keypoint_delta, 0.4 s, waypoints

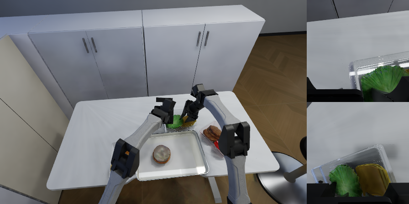R 161 754 557, -39 89 24, 85 45 -28, 35. L 42 778 569, 5 73 69, 100 0 -7, 60. Camera 824, -2 73 69, 100 3 0

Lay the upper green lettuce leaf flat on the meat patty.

R487503503498497497488496499 L500500500496500500504500500
